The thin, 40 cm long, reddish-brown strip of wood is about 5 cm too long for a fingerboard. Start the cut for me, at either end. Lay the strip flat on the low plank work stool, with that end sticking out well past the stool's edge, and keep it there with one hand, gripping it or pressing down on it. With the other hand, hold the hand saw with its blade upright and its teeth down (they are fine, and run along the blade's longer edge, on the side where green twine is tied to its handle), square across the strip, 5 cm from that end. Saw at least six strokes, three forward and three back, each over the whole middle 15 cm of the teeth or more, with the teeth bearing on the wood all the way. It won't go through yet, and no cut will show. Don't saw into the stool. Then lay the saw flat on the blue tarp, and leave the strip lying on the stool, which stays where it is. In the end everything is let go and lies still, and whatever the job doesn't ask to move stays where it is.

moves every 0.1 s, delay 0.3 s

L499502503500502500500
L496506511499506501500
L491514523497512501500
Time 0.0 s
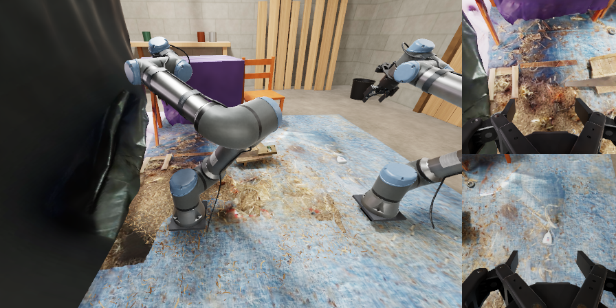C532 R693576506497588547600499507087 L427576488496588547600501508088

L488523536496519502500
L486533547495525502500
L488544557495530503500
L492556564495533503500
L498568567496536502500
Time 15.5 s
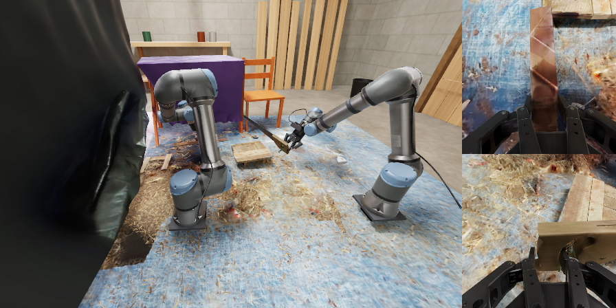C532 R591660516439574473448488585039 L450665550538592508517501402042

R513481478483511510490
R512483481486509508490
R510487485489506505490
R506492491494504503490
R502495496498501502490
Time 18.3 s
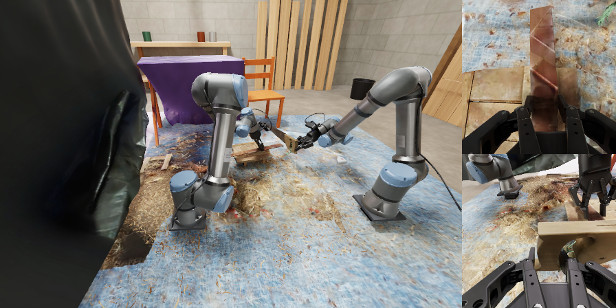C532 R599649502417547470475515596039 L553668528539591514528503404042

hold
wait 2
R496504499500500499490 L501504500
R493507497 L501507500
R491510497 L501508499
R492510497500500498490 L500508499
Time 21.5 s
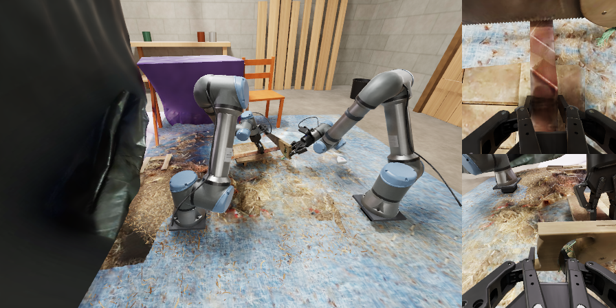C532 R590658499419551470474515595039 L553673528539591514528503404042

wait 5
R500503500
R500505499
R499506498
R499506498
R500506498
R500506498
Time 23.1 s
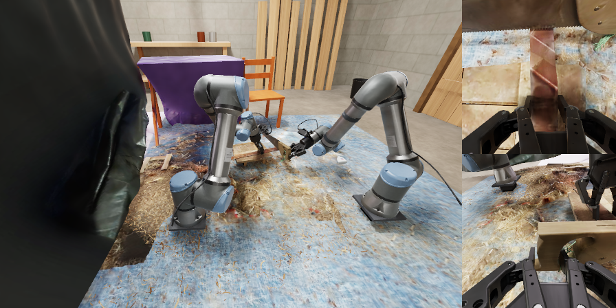C532 R589662498419551470474515596039 L553674528539591514528503404042

R500504499
R500503499
R500502499
R501503498498500499490
R501503499496500499490
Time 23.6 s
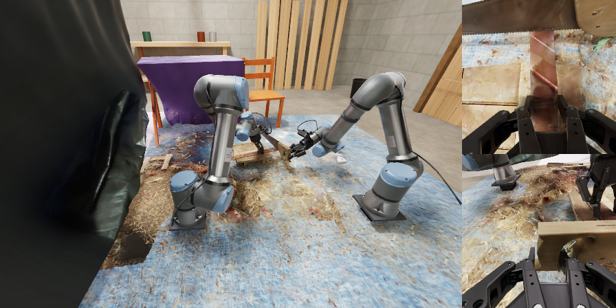C532 R589663498419551470474515596039 L553674528539591514528503404042

R501503499494500498490
R501503500494501498490
R501504499494501498490
R501504499494501498490
R501504499496500499490
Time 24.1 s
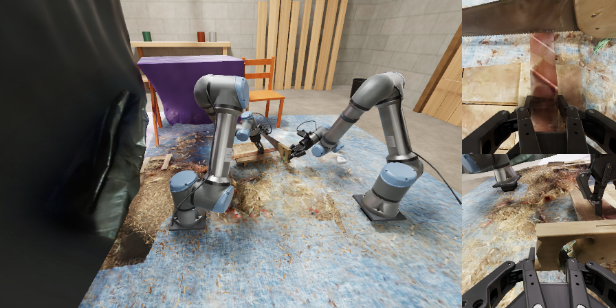C532 R589664498420550468475520595039 L553674528539591514528503404042

R501502499
R501502499
hold
hold
R503500494498500500490
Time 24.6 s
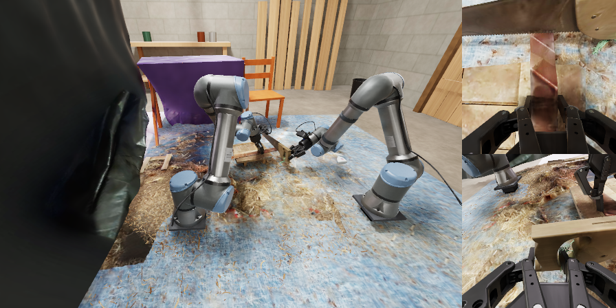C532 R589665498420550466475525594040 L553674528539591514528503404042

R505499488497500501490
R506498484497500502490
R504497488
R503498488
R503499486
R504499484
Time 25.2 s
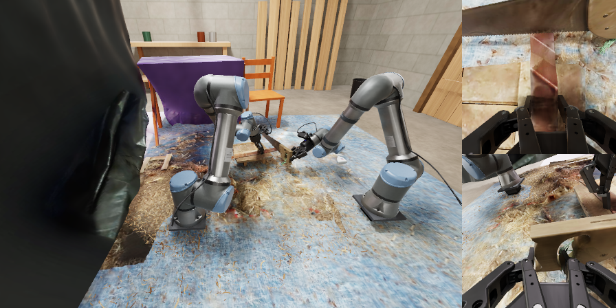C532 R591664493419547464475527593040 L553674528539591514528503404043

R505498485
R505498485
R504498485
R504498485
R504498485
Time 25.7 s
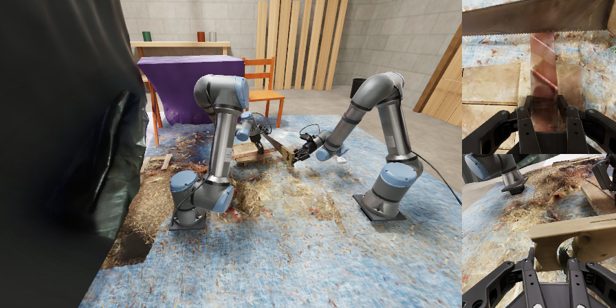C532 R593664487419547464475528593040 L553674528539591514528503404043

R504498485
R504498485
R504498485
R504498484
R504498484
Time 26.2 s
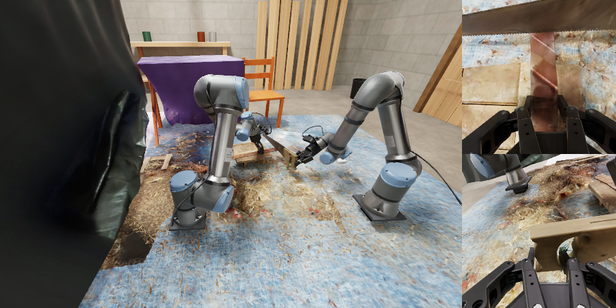C532 R595664479419547464475528593040 L553674528539591514528503404043

R504498485
R504498485
R504498485
R504498485
R504498485
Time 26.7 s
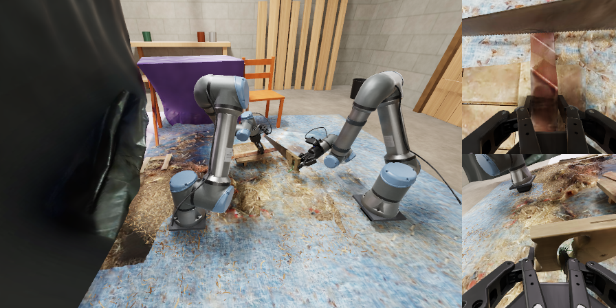C532 R597664473419547464475528593040 L553674528539591514528503404042

R504498485
R505498485
R505499485
R504499485
R504499484
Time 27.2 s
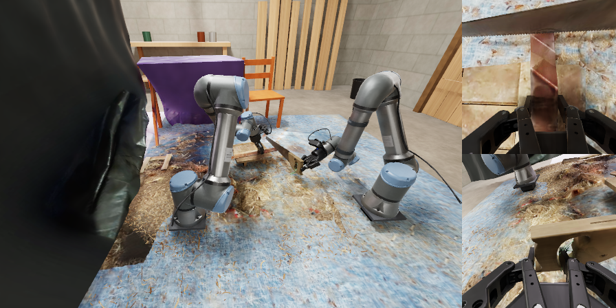C532 R599663465419547464475527593040 L553674528539591514528503404042

R504499485
R505500485
R504500485
R504499484
R504499484
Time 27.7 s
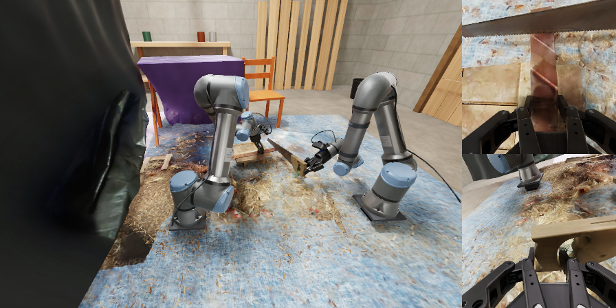C532 R601663458419547464475527593040 L553674528539591514528503404042

R505499485
R505500485
R504499485
R504499484
R501499496
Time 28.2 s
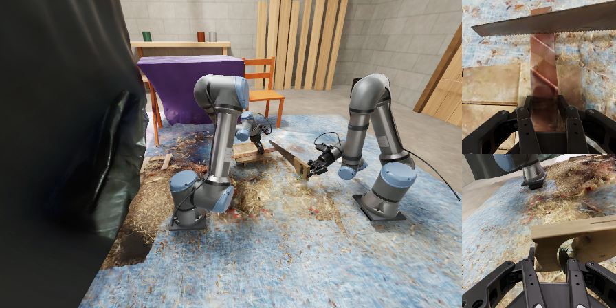C532 R603663451419547464475527593040 L553674528539591514528503404042

R498500507
R495500516
R495499516
R495499517
R495498516
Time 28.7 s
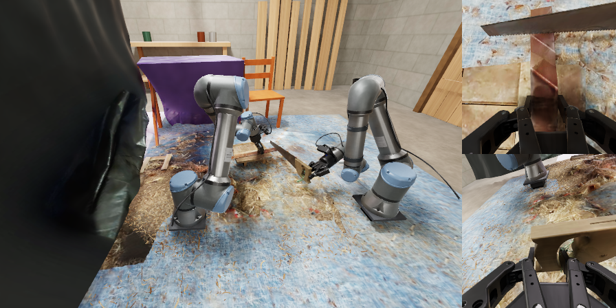C532 R604663450420547464475528593040 L553674528539591514528503404042

R495498516
R495498516
R495499516
R495499516
R495499516
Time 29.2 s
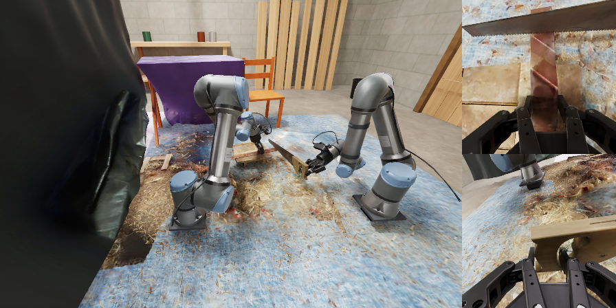C532 R602663457420547464475528593040 L553674528539591514528503404042

R495498517
R494498516
R494498516
R495499516
R495499517
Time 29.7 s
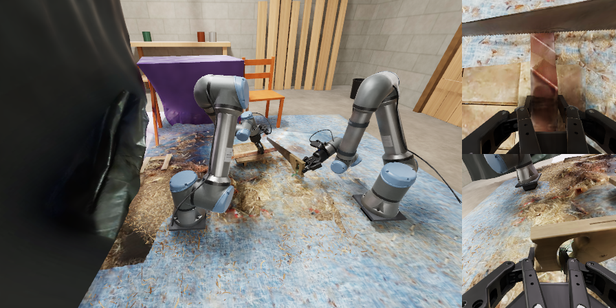C532 R599664464420547464475528593040 L553674528539591514528503404042

R495498516
R495498516
R495498516
R495499517
R495499516
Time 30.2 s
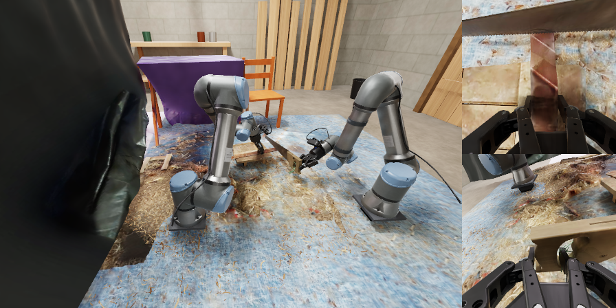C532 R597664471420547464475528593040 L553674528539591514528503404042

R495499516
R495499516
R495500516
R496500516
R495500516
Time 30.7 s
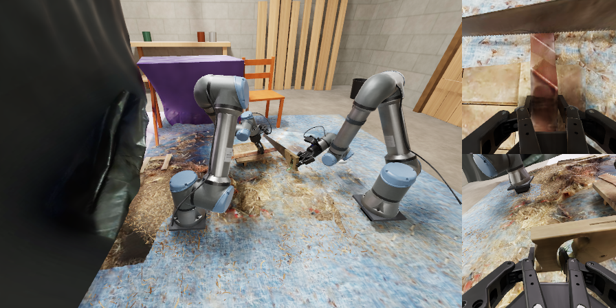C532 R595664479419547464475528593040 L553674528539591514528503404042

R495500516
R495500516
R496500516
R496500517
R495500517
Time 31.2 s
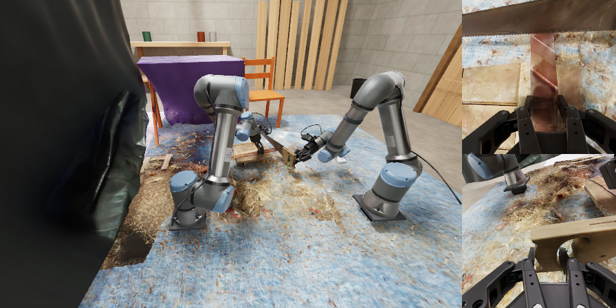C532 R593664485419547464475527593040 L553674528539591514528503404042

R495500516
R495500516
R495500516
R495500516
R496500516
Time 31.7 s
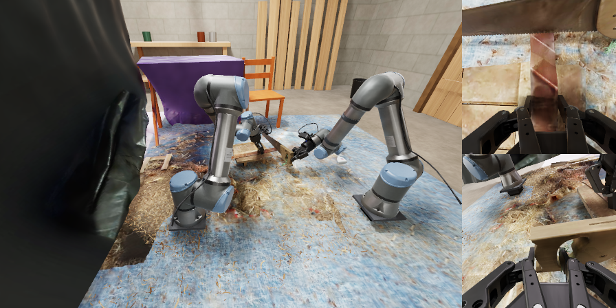C532 R591664493419547464475528593040 L553674528539591514528503404042

R499500505
R502499493
R505499484
R505498484
R504498485
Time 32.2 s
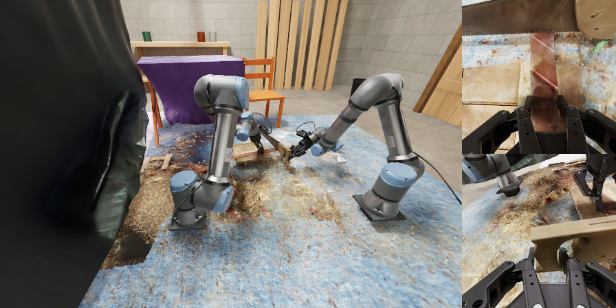C532 R590664497419547464475528593040 L553674528539591514528503404042

R504498485
R504498485
R504498485
R504498485
R504498485
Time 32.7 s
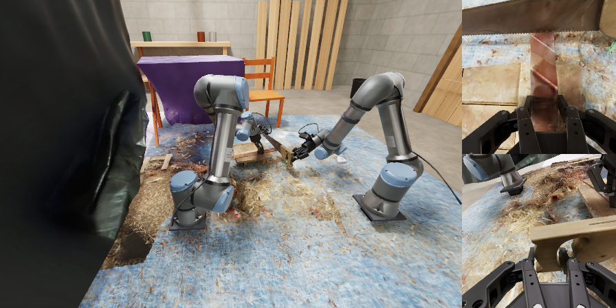C532 R592664490419547464475528593040 L553674528539591514528503404042

R504498485
R504498485
R504498485
R504498485
R504498485
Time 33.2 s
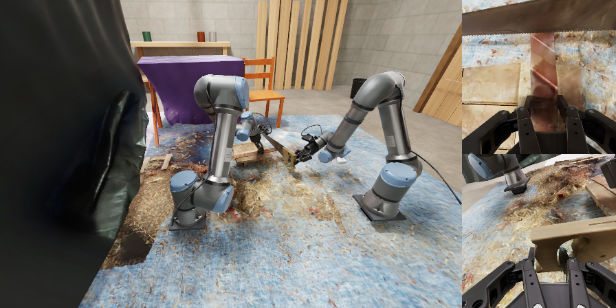C532 R594664483419547464475528593040 L553674528539591514528503404042

R504498485
R504498485
R504498485
R505498485
R505498485
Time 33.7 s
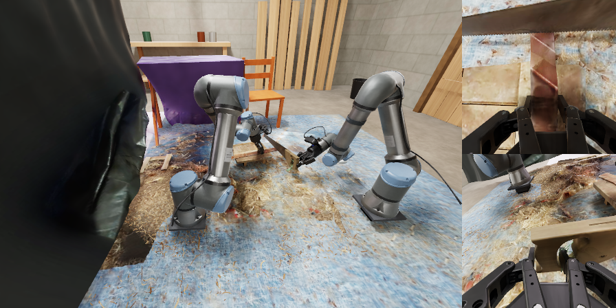C532 R596664476419547464475528593040 L553674528539591514528503404042

R504498485
R504498485
R504498485
R504498485
R504499484
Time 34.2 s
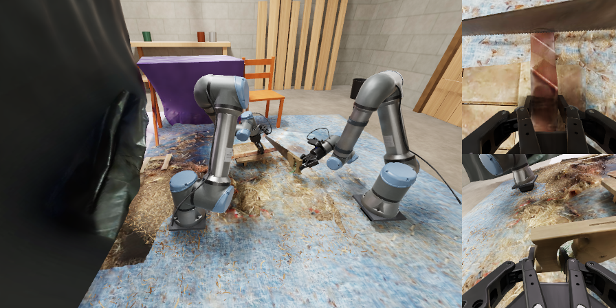C532 R598663468419547464475528593039 L553674528539591514528503404042

R504499484
R505499484
R504499485
R504499485
R504499485
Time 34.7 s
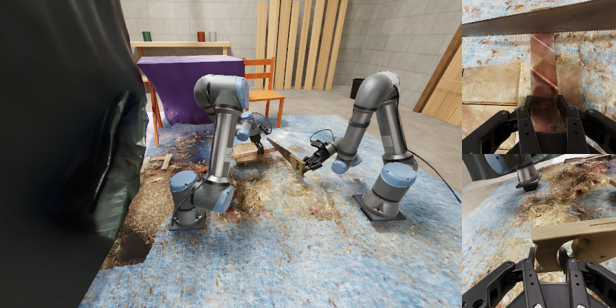C532 R600663461419547464475527593039 L553674528539591514528503404042

R505499485
R505500485
R504500485
R504499484
R504499484
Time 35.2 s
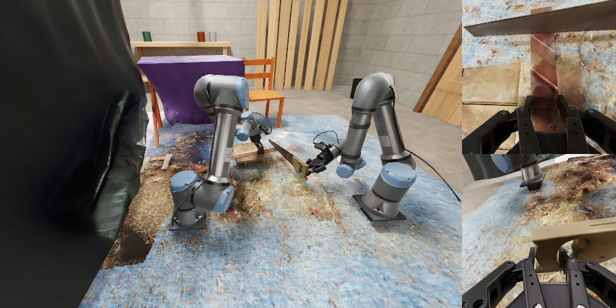C532 R603662454419547464475527593039 L553674528539591514528503404042

R505499484
R501500496
R498500508
R495500517
R495498516
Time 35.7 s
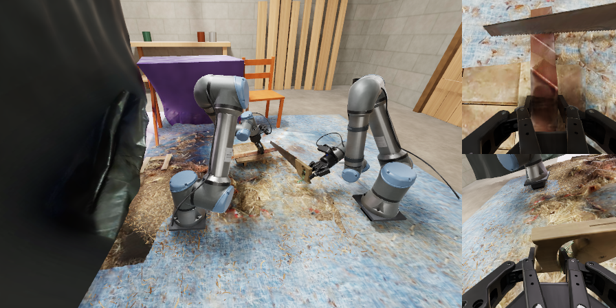C532 R605662447419547464475527593039 L553674528539591514528503404042

R495498516
R495498516
R495499516
R495499516
R495499516
